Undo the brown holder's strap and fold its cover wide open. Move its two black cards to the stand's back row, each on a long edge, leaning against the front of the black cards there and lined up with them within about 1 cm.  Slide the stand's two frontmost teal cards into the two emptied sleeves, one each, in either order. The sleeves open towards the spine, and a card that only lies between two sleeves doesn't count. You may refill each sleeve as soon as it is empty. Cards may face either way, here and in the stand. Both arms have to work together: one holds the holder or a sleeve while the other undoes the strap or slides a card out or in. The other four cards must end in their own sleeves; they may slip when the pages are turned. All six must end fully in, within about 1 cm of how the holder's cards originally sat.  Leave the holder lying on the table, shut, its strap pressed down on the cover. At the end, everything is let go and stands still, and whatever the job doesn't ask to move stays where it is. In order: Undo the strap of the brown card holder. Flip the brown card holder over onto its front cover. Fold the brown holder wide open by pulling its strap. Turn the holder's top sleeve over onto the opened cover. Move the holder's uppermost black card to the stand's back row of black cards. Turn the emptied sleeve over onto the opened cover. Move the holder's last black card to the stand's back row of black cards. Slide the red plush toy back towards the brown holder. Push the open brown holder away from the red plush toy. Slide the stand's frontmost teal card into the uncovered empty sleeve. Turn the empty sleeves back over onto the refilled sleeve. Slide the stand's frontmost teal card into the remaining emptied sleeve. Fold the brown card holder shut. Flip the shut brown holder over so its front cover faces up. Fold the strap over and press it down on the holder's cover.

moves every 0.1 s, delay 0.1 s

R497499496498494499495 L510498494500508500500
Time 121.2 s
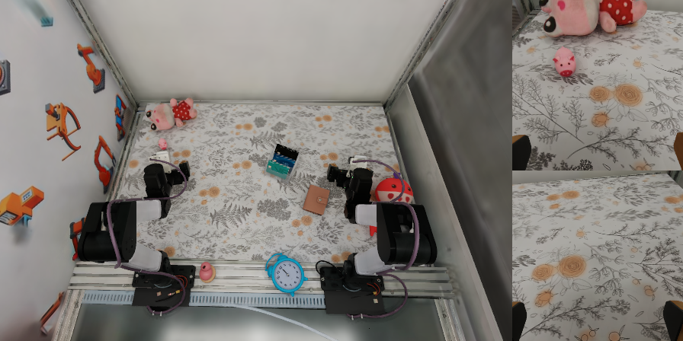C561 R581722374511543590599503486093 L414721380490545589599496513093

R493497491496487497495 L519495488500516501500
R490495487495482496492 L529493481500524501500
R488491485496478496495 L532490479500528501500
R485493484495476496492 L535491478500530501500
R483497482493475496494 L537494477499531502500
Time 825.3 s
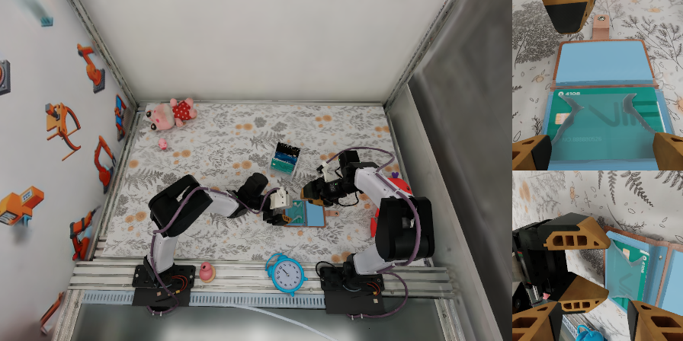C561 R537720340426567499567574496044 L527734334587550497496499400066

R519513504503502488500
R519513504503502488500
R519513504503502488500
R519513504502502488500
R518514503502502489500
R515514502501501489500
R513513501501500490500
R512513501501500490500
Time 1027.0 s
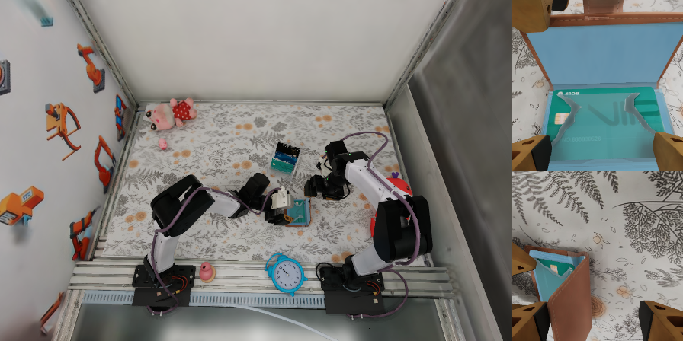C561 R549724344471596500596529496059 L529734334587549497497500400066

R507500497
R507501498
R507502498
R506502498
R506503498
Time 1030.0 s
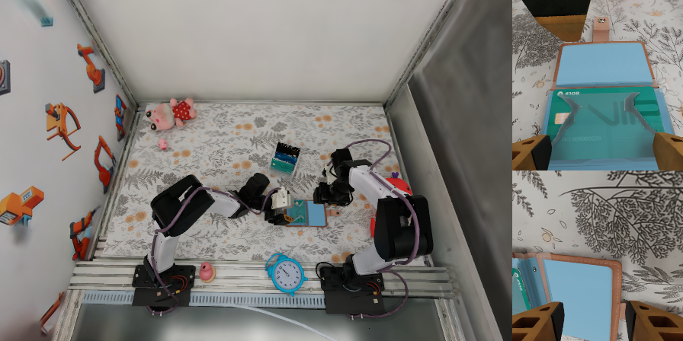C561 R556732341477597499597523496041 L529734334587549497497500400066

R502508505500501495500
R502507505501500495500
R501507505501500495500
R501507505501500496500
R501507505501501496500
R502507505501501496500
R502507505501501496500
R502507504500501496500
R502507504500501496500
R502507504500501496500
R502507504500501496500
R502506504500501496500
R501505504501500496500
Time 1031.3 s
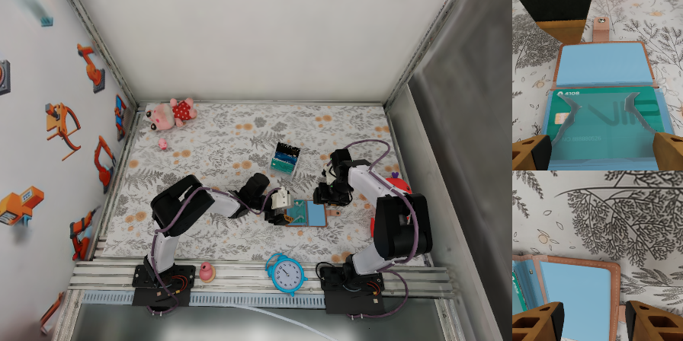C561 R556734341479598498598521496041 L529734334587549497497500400066

R501503504501500497500
R500502504
R501502503
R500502503
R500502503
R500501503
R500501503
R500502503
R500502503
R500501503
R500501503
R500501503
R500501503
R500501503
R500501503
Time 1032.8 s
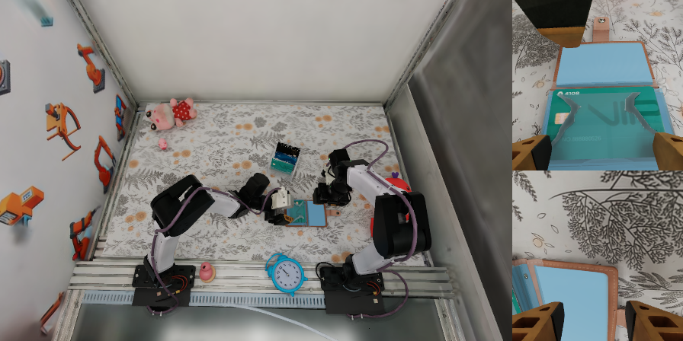C561 R556734341481598498598519496041 L529734334587549497497500400066

R501501503
R500500503
R500499502
R500499502
R500499502
R498502502
R497505502
R495507502
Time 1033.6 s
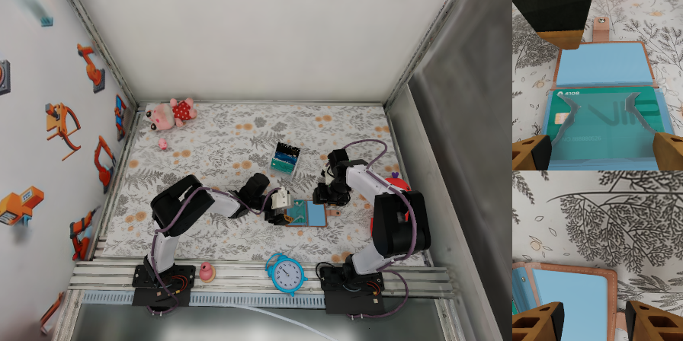C561 R556735342481598499598519496041 L529734334587549497497500400066

R495509501
R497507499
R499507498
R499506498
R499506498
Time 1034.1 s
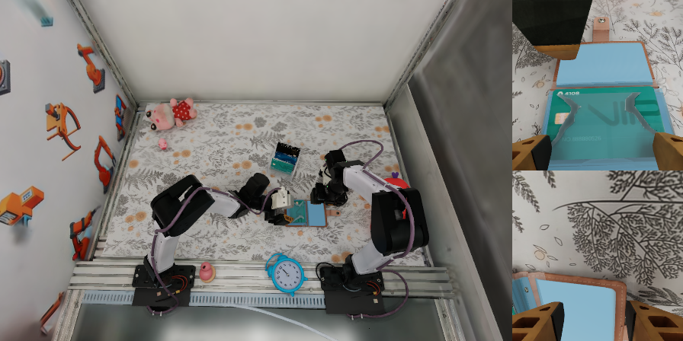C561 R555737343481598500598519496041 L529734334587549497497500400066

R499507497
R499506497
R498506497
R498504498
R498504497
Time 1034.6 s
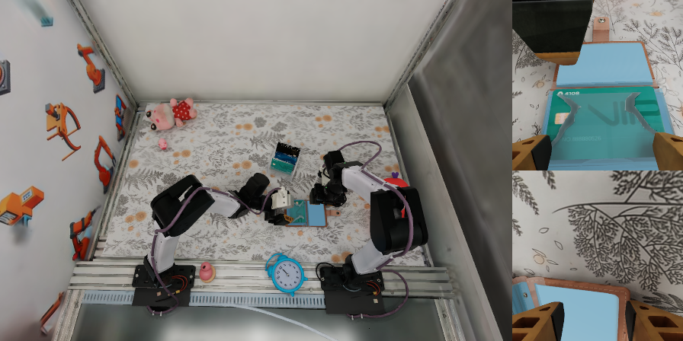C561 R554738343482598500598518496041 L529734334587549497497500400066

R497504497
R497503497
R497503496
R498503496
R498503497
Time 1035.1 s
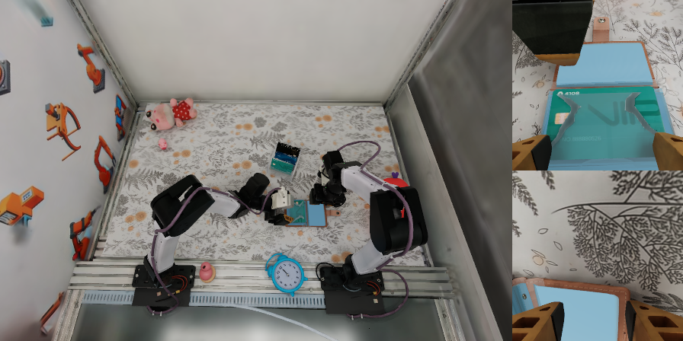C561 R554738343483599500598517496041 L529734334587549497497500400066

R497503497
R497503497
R497503497
R498503497
R498503497
R498503497
R498503497
R498503496
R498503496
R498503496
R500500498
R502497499
R503497499
R504497500
R506497500
R507497499
R506498499
R506499498
R506500498
R506501498
R506502498
R506502498
R506502498
R506503498
R506503498
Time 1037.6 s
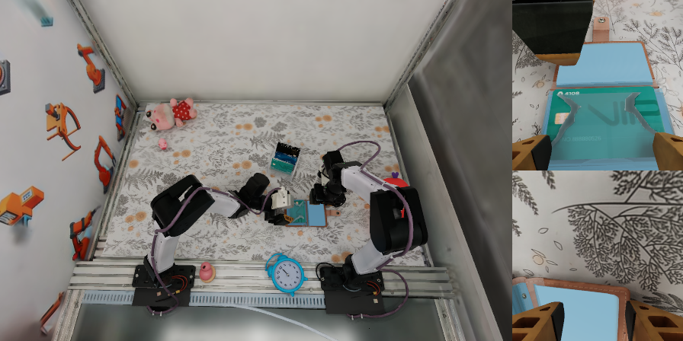C561 R554738343482598500598518496041 L529734334587549497497500400066

R505503498
R505503498
R505503498
R506503498
R506503498
R506503498
R506503498
R506503498
R504503498
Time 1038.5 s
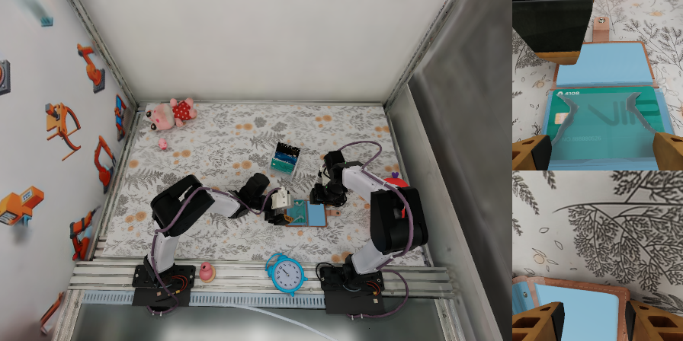C561 R554738343481598500598519496041 L529734334587549497497500400066

R504503498
R505503498
R505503498
R504503498
R505503497
R505503498
R505503498
R504503498
R505503498
R505503498
R505503498
R504503498
R505503498
R505503498
R505503498
R504503498
R504503498
R505503498
R505503498499500499511
R505503498499500499511
R506503498499500498508
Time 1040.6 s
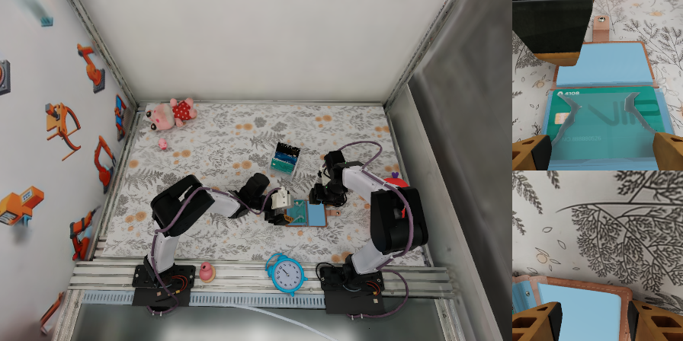C561 R553737343478598500598522497050 L529734334587549497497500400066

R508504498500501496500
R509504498500501496500
R509504498500501496500
R509504498499501496500
R509504498499501496500
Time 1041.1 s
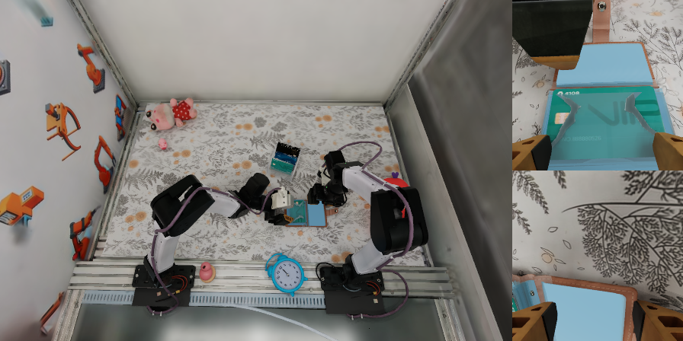C561 R553738343478598500598522497051 L529734334587549497497500400066

R509503498499501496500
R509503498499501496500
R509503498499501496500
R509503498499501496500
R509503498499501496500
R508503498499501496500
R508503498499501496500
R508503498499501496500
R508503498499501496500
R508503498499501496500
R508503498499501496500
R507503498499500496500
R507503498499500496500
R507503498499500496500
R507503498499500497500
R507503498499500497500
R507503498499500497500
R505502499
R502501499500500499500
R500500500
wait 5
R501498500
R501496499
R501494499500501497500
R502492499499501496500
R503492499499501497496
R505491498500501497500
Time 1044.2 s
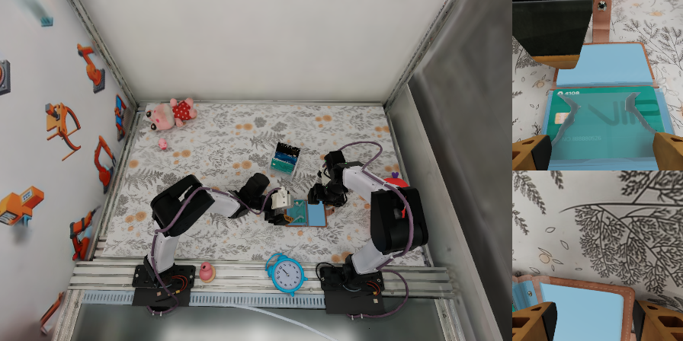C561 R555738342482598499598518497051 L529734334587549497497500400066

R499489500500500501494
R496488501501500503500
R493488501501500505500
R491488502501499505500
R489488502502499506500
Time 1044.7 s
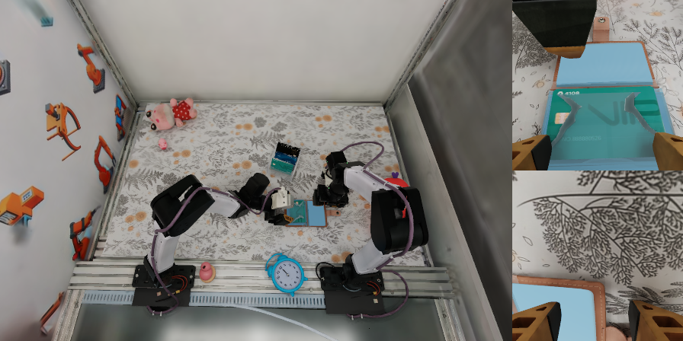C561 R558738342486599498599514495045 L529734334587549497497500400066

R488488502502499506500
R488488502502499506500
R488488502502498506500
R488488502502499506500
R488488502502499506500
R488488502502499506500
R488488502502499506500
R488488502502499506500
R489488503502499506500
R489488504502499505500
R491489505503499505500
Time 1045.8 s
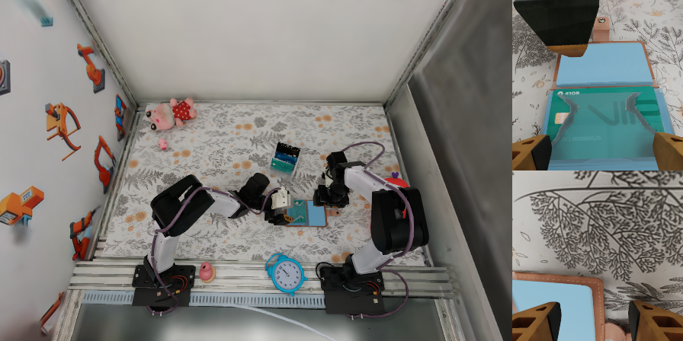C561 R558738341486599497599514495045 L529734334587549497497500400066

R491490505503499504500
R492490506503499504500
R492490506503499504500
R492491506503499504500
R492491507503499504500
R492491507503499504500
R492491507503499504500
R491491507503499504500
R491491507503499504500
R493491506503499504500
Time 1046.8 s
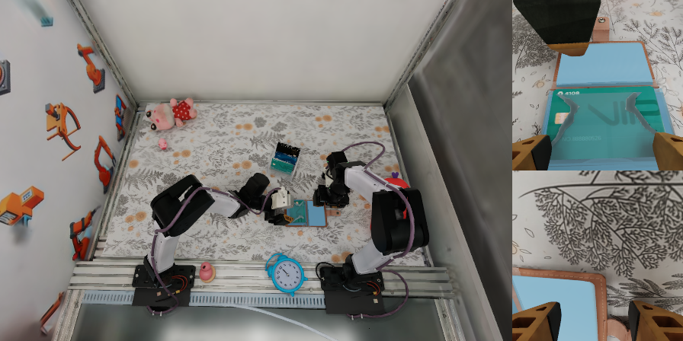C561 R558737341485599497599515495045 L529734334587549497497500400066

R494492505503499503500
R494493505503499503500
R494493505503499503500
R494494505502499503500
R495494505502499503500
R495494505502499503500
R495494505502499502500
R494494505502499502500
R495494505502499502500
R495494505502500502500
R495494505502500502500
R495494505502500502500
R495494505502500502500
R495494505503500502500
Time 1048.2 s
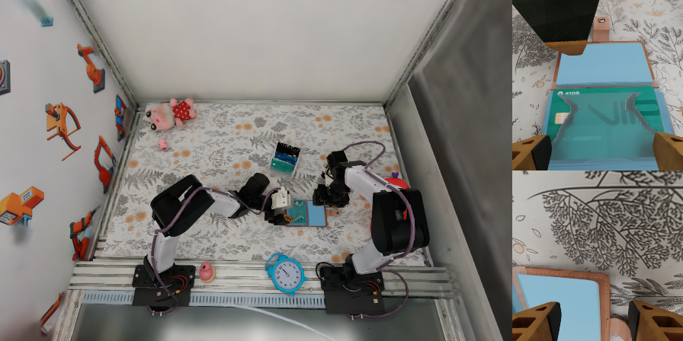C561 R557737341484599497599516495045 L529734334587549497497500400066

R495495504502500502500
R496496503
R496497502
R497498502
R497498501
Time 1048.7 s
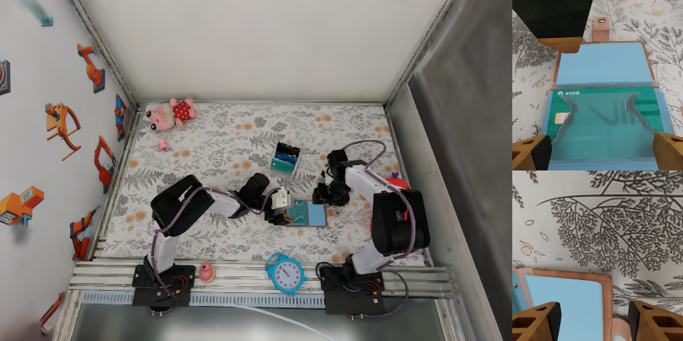C561 R557736342483599499598517495045 L529734334587549497497500400066

R497498501
R497498501
R497498501
R497498501
R497498501
R498499501
R498499501
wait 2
R499502501
R499504501
R499507501
R499509501
R499510501
R500511501
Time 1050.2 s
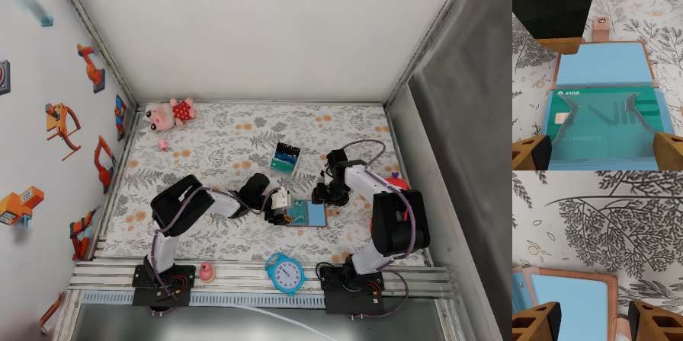C561 R556736342482598499598518496045 L529734334587549497497500400066

R500512500
R500513499
R500513498
R500513497
R501513496
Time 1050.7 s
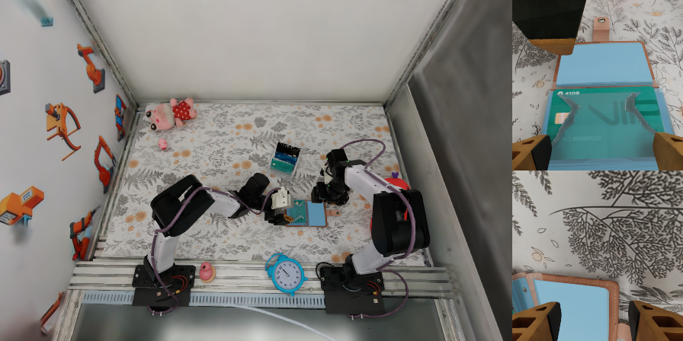C561 R556736343482598501598518496045 L529734334587549497497500400066

R501513495
R501512495
R501510496
R501510496
R501510496
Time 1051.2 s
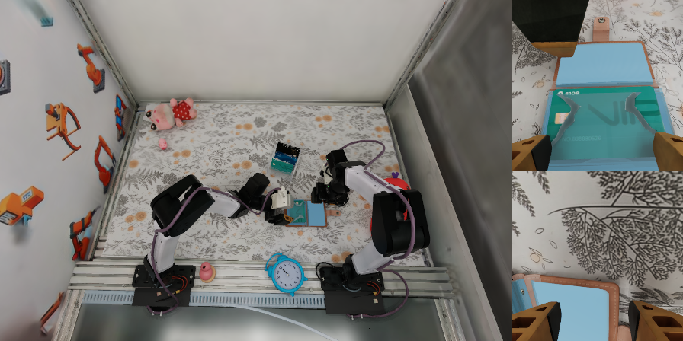C561 R556736343482598501598518496045 L529734334587549497497500400066

R501510496
R501510496
R501510496
R501510496
R500509496
R500505498
R500502500
hold
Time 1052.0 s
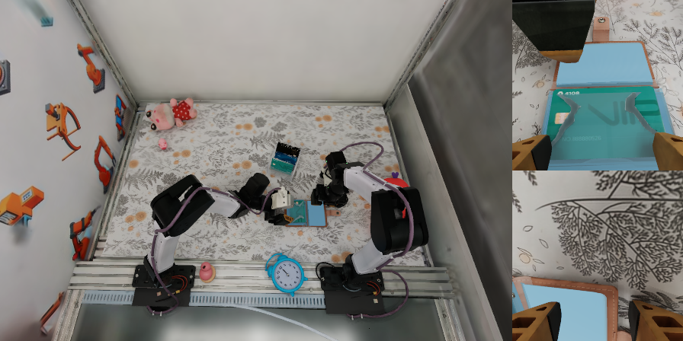C561 R556738342482598499598518495045 L529734334587549497497500400066

hold
R499501500
R498501500
R497501500500499500495
R496501500500499500495
R496501500
R497501500
R496501500
R495501500
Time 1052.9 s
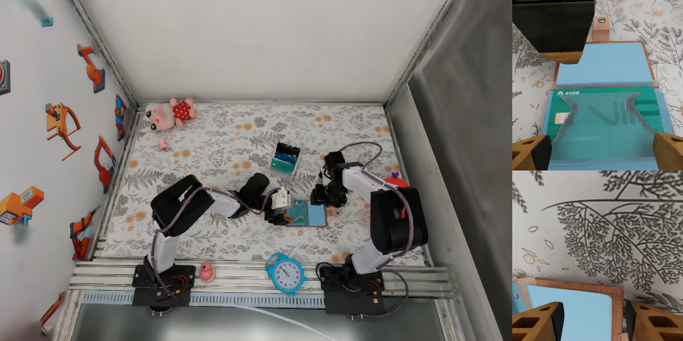C561 R555738342482598500598517496041 L529734334587549497497500400066

R496501500
R496501500
R496501500
R496501500
R496501500
R496501500
R496501500
R496501500
R496501500
R496501500
R496501499
R496501500
R496501499
R496499499
R496497499
R496495500
R495493500
R495490500
R495487500
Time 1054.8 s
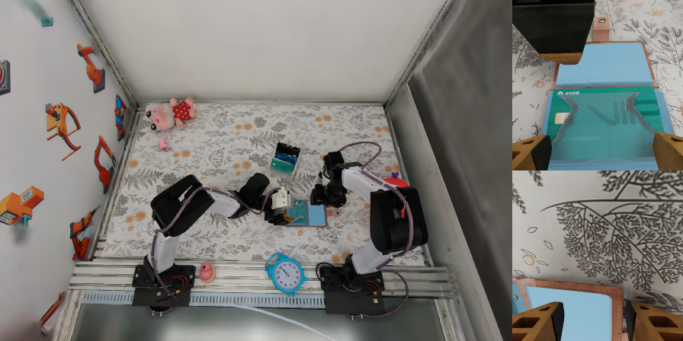C561 R555739342484599500599516495041 L529734334587549497497500400066

R494484500
R493481500
R492479500
R491477500
R490476500501500503500
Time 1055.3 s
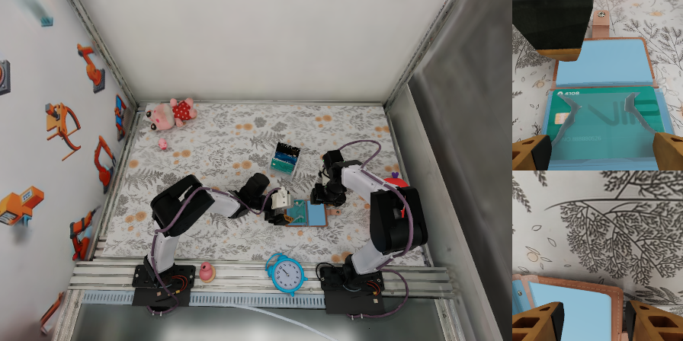C561 R555737342485599498599515495041 L529734334587549497497500400066

R489475500501500504500
R487474500502500505500
R486473500502499506500
R484473500502499507500
R483474500501499508500
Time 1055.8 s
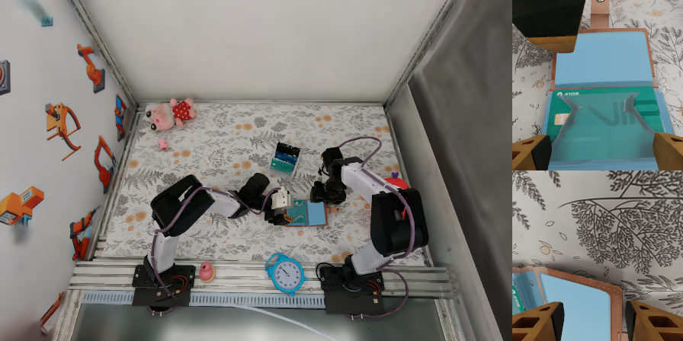C561 R554733343486599498599514495041 L529734334587549497497500400066

R482474500501499509500
R480474500502499510500
R478474500502499510500
R476473500502499511500
R476474500502499511500
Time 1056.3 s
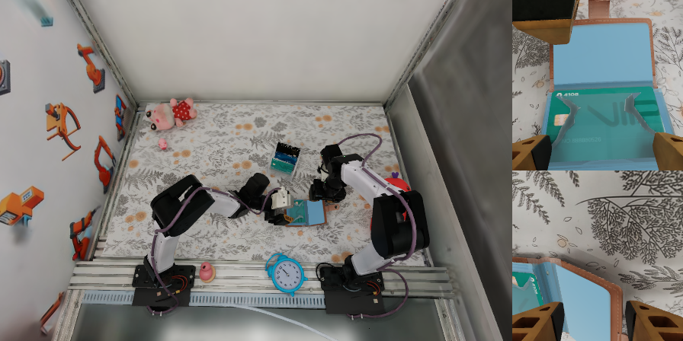C561 R551729343484599498599516495041 L529734334587549497497500400066

R477476499502500511500
R478477499502500511500
R477476499502500512500
R477477499502500512500
R477477499502500512500
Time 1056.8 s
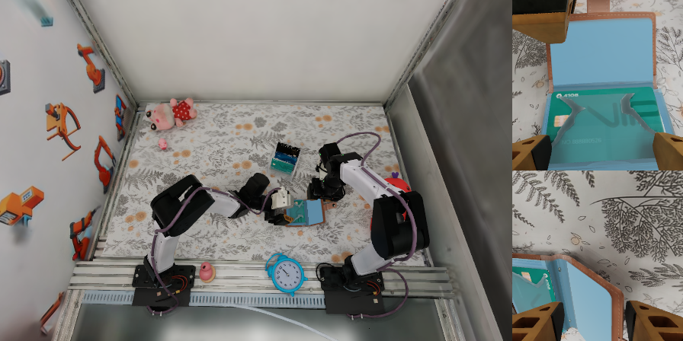C561 R550728343483599498598517495041 L529734334587549497497500400066

R478477500502500512500
R478477500502500512500
R478478500502499512500
R478478500502499512500
R478478500502499512500
R478478500502499512500
R479478500502499512500
R479479500502500512500
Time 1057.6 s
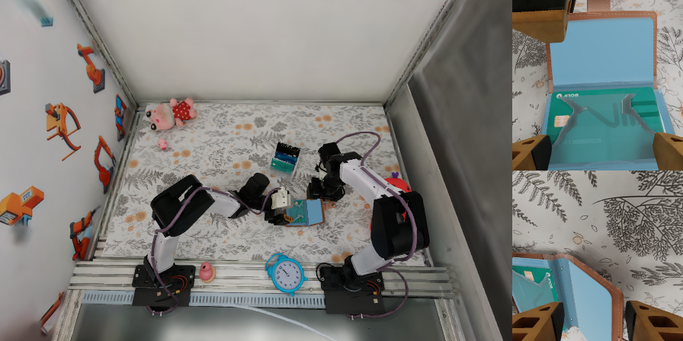C561 R550727343483598498598517495041 L529734334587549497497500400066

R480481499502500512500
R483485499501500510500
R485487499501500509500
R486488499501499509500
R486488499501499509500
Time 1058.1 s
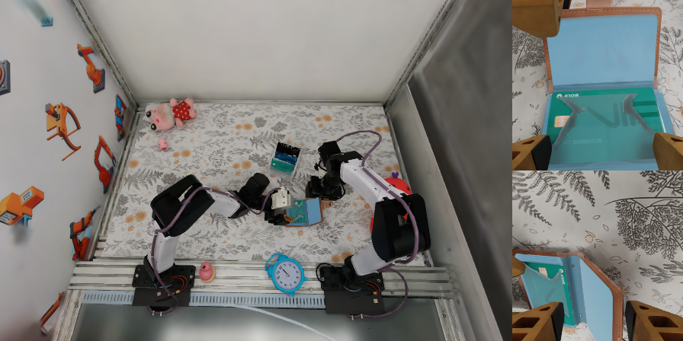C561 R548725343480598500598520495041 L529734334587549497497500400066

R486488499501499509500
R486488499501499508500
R486488499501499508500
R486488499501499508500
R486488499501499508500
R486488499501499508500
R487489499500499508500
R489491499500499507500
R496497498499500504500
R506502500
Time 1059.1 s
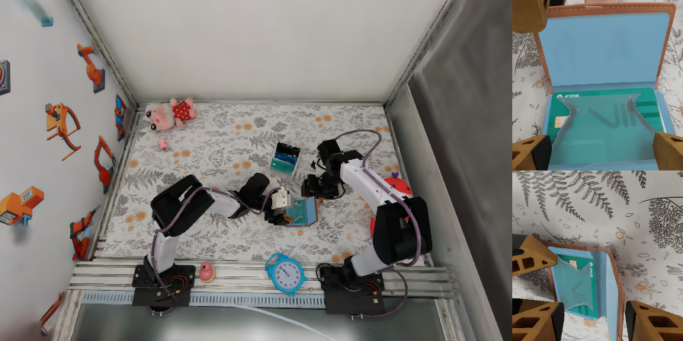C561 R541721343468595499595532497041 L529734334587549497497500400066

R513504502501502495500
R516505503501502493500
R517506503501502492500
R517506503501501491500
R518506504502501491500
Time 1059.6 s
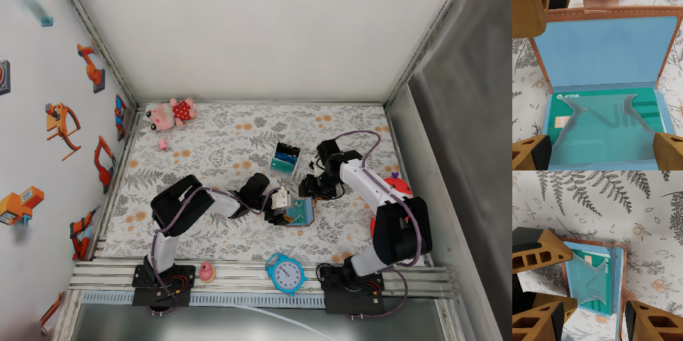C561 R540721342465594499594535496041 L529734334587549497497500400066

R518506504502501491500
R511504502501501495500
R506502501500501497500
R502501501500500499500
R504502501
R509504504502501496500
R512507506503502494500
